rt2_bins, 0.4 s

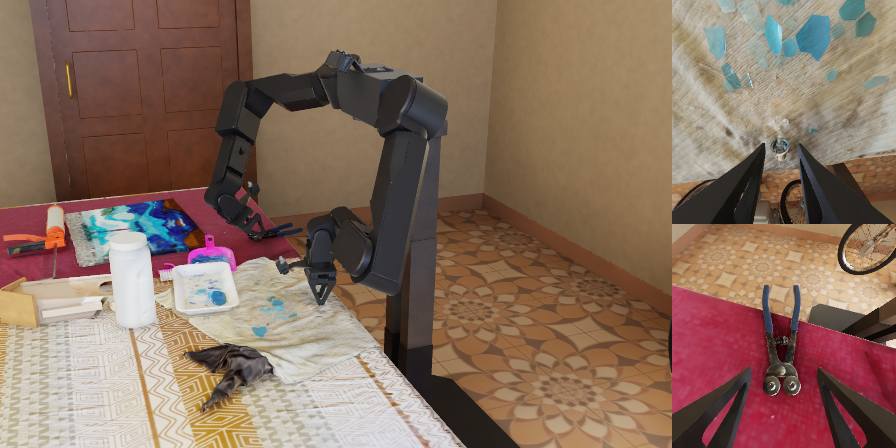R 331 -380 41, -67 -20 -71, -29 96 0, 74. L 303 108 28, 1 -1 -100, -18 -98 1, 36. Base. Camera 852 1621 805, -34 -88 -34, -93 36 0

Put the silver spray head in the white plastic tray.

0 128 128 128 128 128 128 63 125 128 124 127 132 130 179 128 128 128
